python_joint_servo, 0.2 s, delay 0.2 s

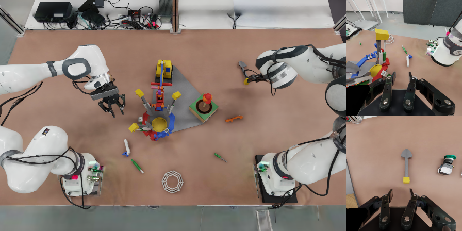R joints 29 10 -19 -145 64 166 -56, 497 -465 92, 27 22 -94, 14 -97 -19, 51. L joints 70 76 -91 -141 38 98 97, 251 315 174, -64 -24 -73, -32 95 -2, 40. Camera -83 20 1058, 34 0 -94, 0 -100 0
right.servo_j([0.506, 0.166, -0.326, -2.538, 1.110, 2.899, -0.976])
right.gripper.move(0.051)
left.servo_j([1.214, 1.325, -1.596, -2.465, 0.670, 1.707, 1.700])
left.gripper.move(0.040)

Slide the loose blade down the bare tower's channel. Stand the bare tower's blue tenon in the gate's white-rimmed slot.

right.servo_j([0.469, 0.220, -0.303, -2.490, 1.206, 2.912, -1.047])
right.gripper.move(0.052)
left.servo_j([1.214, 1.318, -1.597, -2.465, 0.669, 1.707, 1.697])
left.gripper.move(0.039)
